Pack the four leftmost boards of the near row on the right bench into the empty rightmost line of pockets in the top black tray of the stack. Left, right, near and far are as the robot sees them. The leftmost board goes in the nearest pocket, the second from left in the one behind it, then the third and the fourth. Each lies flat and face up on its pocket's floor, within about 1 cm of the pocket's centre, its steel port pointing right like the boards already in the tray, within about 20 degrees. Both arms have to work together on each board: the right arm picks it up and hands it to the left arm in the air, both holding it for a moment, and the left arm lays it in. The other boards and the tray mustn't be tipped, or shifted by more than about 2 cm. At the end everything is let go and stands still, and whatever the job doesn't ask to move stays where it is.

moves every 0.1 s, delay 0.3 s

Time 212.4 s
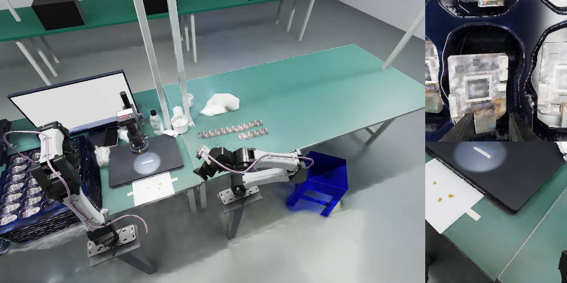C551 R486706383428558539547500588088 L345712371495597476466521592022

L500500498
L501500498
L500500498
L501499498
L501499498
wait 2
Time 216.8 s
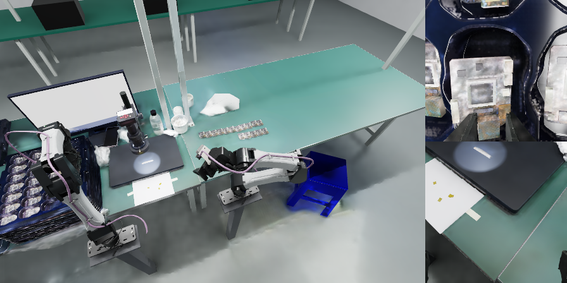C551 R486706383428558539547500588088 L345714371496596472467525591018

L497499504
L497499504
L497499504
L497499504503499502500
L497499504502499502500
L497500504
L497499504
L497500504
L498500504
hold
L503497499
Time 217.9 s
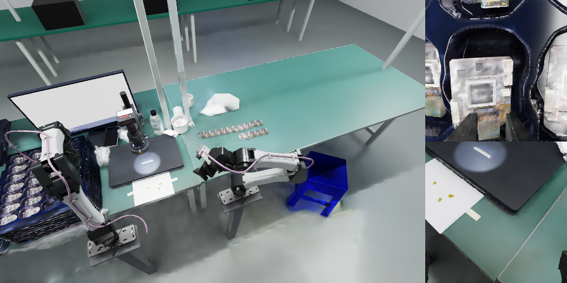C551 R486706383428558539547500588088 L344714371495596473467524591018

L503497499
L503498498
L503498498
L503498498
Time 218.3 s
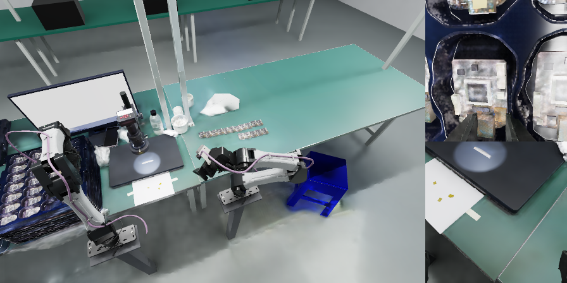C551 R486706383428558539547500588088 L343714372494596474466523591018

L502498498
L502498498
L502498498
L503498498
L503499498
L502499498
L502499498
L502499498
L504497497505500499500
L505495496509499499500
L507496496515498500505
L504497499519497502505
L501502503519497503500
L498505507516498503500
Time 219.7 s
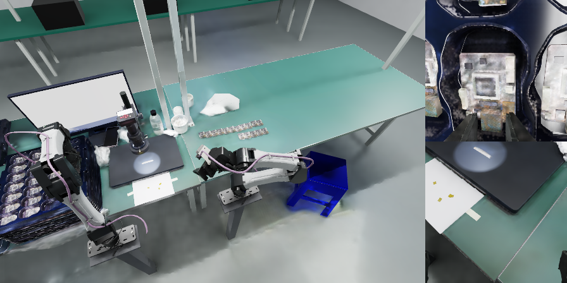C551 R486706383428558539547500588088 L345713371495597476465521591019

L495508510512499502500
L494509511508500502500
L494508509506501502500
L494508509505501502500
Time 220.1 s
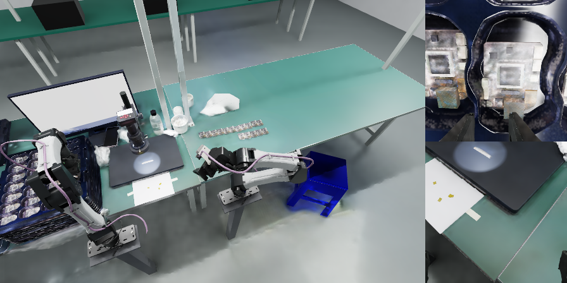C551 R486706383428558539547500588088 L348712368495599490462508592022

L494508509505501502500
L494508509505501502500
L494508509505501502500
L494508509504501501500
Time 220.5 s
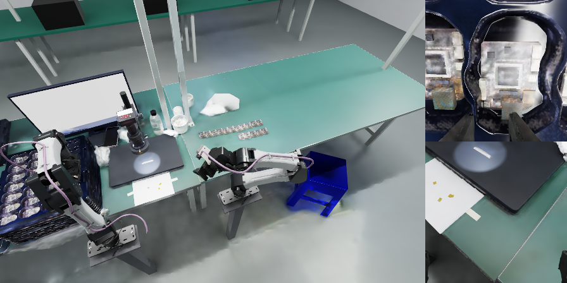C551 R486706383428558539547500588088 L348713368495600492461506592022

L494508509504501501500
L494508509503501501500
L494508508
L495508508
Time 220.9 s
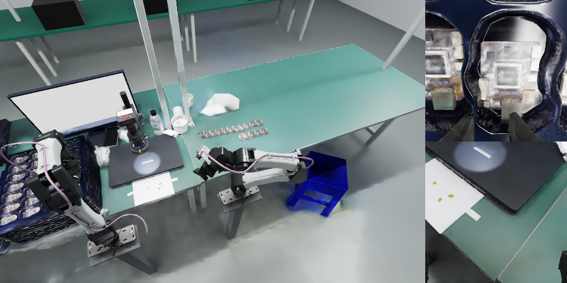C551 R486706383428558539547500588088 L348713368495600493461504592022

L496502505504501502500
L497496503505501502500
L495496505505501502500
L493497508504501502500
L493497507503500502500
L493497507503500502500
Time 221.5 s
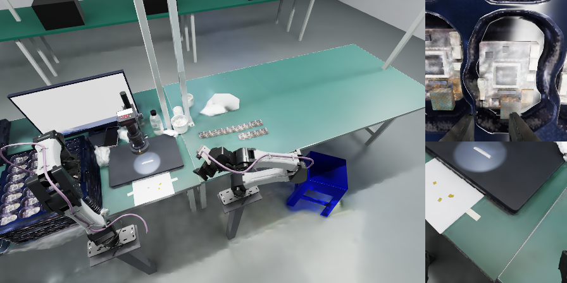C551 R486706383428558539547500588088 L348712369494600495461502592022

L493498507503500502500
L493499507503500502500
L493500507
L493501507502501502500
L493502507
L493501507
L493502507
L493501507
L493501507
L494501506
L494501505
L496501503
L500498499
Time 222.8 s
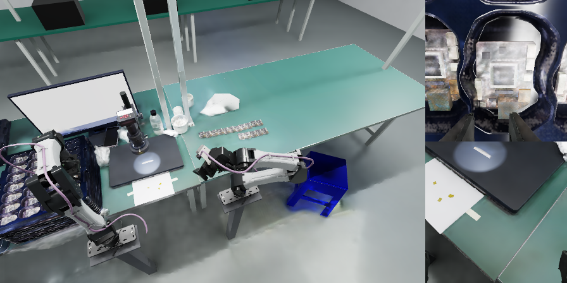C551 R486706383428558539547500588088 L347712369494600497462501592022

L502497497
L502497497
L502498496
L502498496
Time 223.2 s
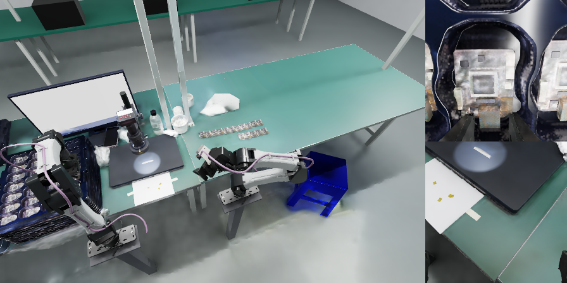C551 R486706383428558539547500588088 L345714371493600499462499592022

L502498497
L501498497
L501498498
hold
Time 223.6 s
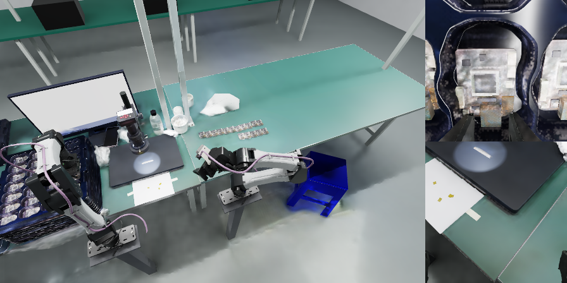C551 R486706383428558539547500588088 L346713371494600498462499592022

hold
hold
hold
L499500500499500500500
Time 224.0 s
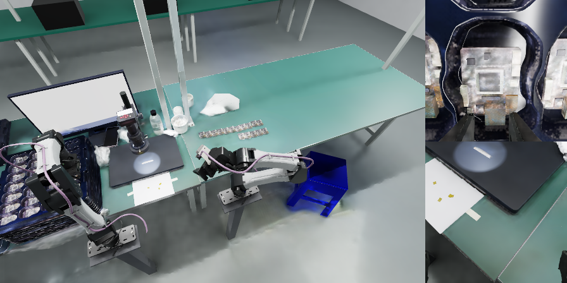C551 R486706383428558539547500588088 L346713371494600497462500592022

L498501501
L498502501
L499505501498500499500
L499506501
L499507501
L499508501497500499500
L499509501497500499500
L499509501497500498500
L500508501497500498500
L500507501
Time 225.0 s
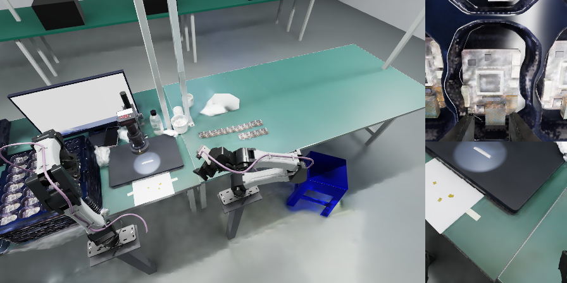C551 R486706383428558539547500588088 L346713370493600497462500592022

L500507501
L500506502
L500505501
L500503501
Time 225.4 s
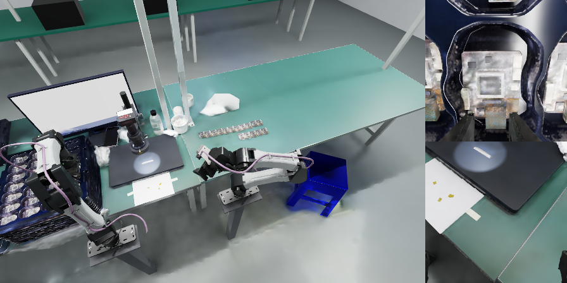C551 R486706383428558539547500588088 L345713370494600496462502592022

hold
hold
hold
L500500501
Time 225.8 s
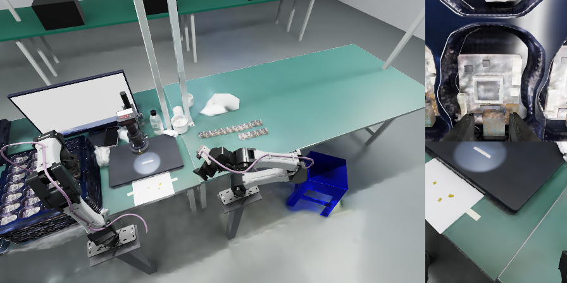C551 R486706383428558539547500588088 L345715371495600494462503592022

L499500502
L499500501500500500487
L500501500500499500487
L500500500500500500493
L500500500
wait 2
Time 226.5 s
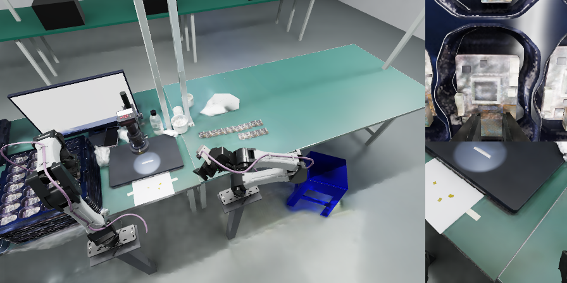C551 R486706383428558539547500588088 L345715371495600494462503592014

L499500500500500500506
L498500500
L497500501
L496500501
L496499501
L496499500
L496499500
L497500499
L497500499
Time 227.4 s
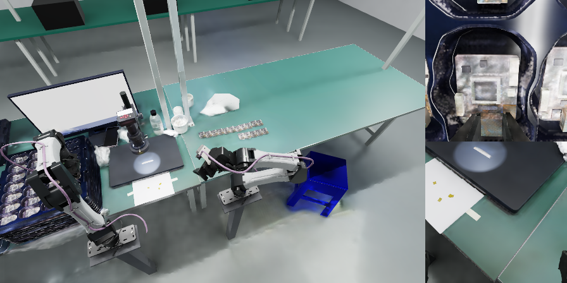C551 R486706383428558539547500588088 L345715371495600494462503592013

L497500499
L498500499
L498500499
hold
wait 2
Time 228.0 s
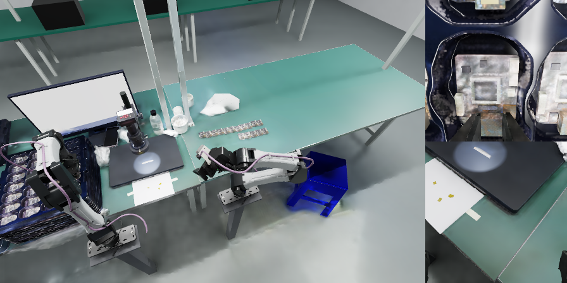C551 R486706383428558539547500588088 L344715371495600494462503592013

hold
hold
L500500500500500500514
L500500500500499500507
hold
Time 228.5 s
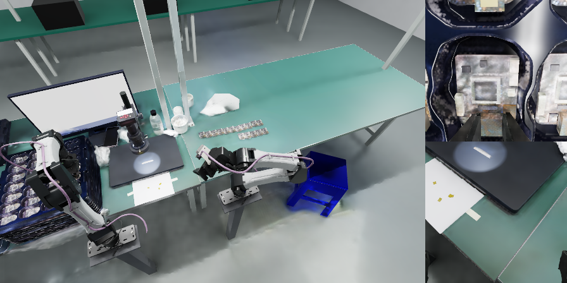C551 R486706383428558539547500588088 L344715371495600494462503592014

hold
hold
hold
hold
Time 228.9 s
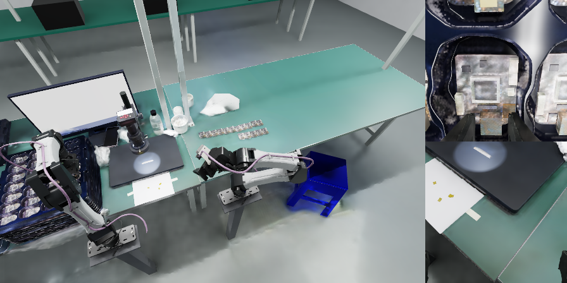C551 R486706383428558539547500588088 L344715371495600494462503592021

L500498500501500501500
L500495500502500501500
L500491500504500502500
L500486500506500502500
L501483500505500502500
L501480501505500502500
L503475500505500503500
L504472498504500504500
L507465495502500507529
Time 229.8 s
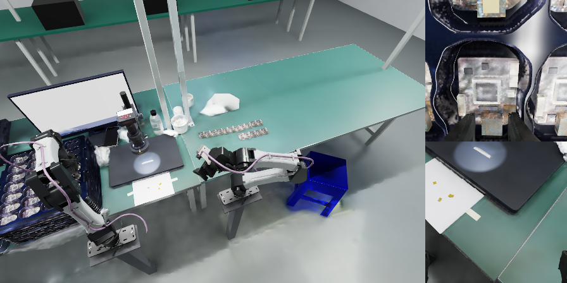C551 R486706383428558539547500588088 L343714371494600495461502592021

L509459493501500510529
L511458489501500511540
L513461486500499511530
L512469485500499508529
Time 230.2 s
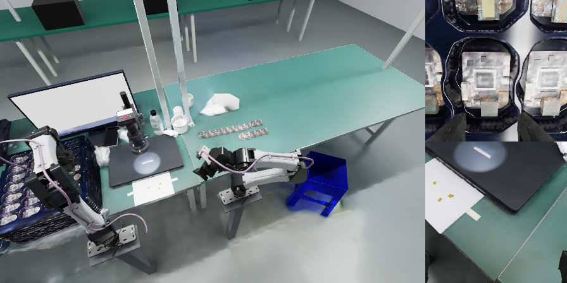C551 R486706383428558539547500588088 L342707371490599497461499592041

L510475486500498507514
L507484490500499504506
L505489493501499503500
L504491497502500503500
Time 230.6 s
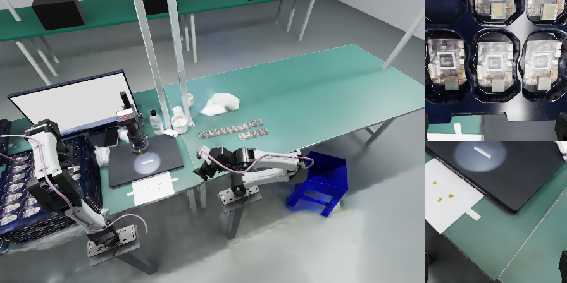C551 R486706383428558539547500588088 L345697369482598497462496592085

L503492498502500503500
L503492499502500503500
L503492499503500502500
L503493499503500502500
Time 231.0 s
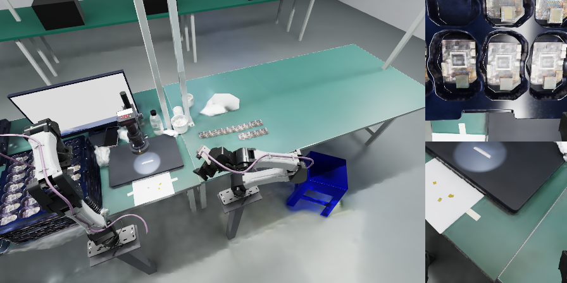C551 R486706383428558539547500588088 L346695367480598495461497592088

L502495499
L501498500
hold
L499503501
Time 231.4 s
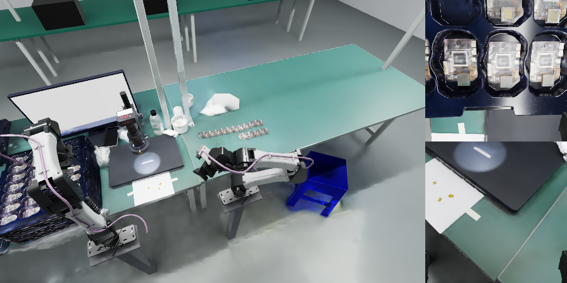C551 R486706383428558539547500588088 L347693367478598497461495592088

L500503501
L500503501
L500503501
L499502501
L499503501
L499502501
L499502501
L500502501
L500502501
L499502501
L500502501
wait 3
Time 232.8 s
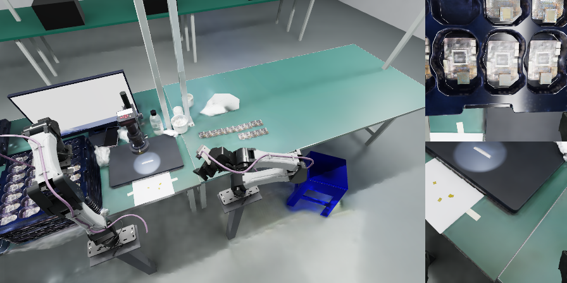C551 R486706383428558539547500588088 L347693367478597497461494592088

hold
hold
hold
hold
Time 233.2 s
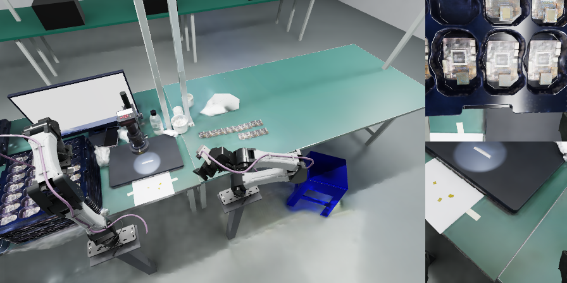C551 R486706383428558539547500588088 L347693367478598497461494592088

hold
hold
hold
hold
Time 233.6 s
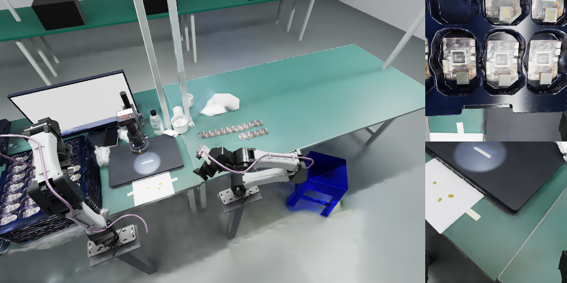C551 R486706383428558539547500588088 L347693367478598497461494592088

hold
hold
hold
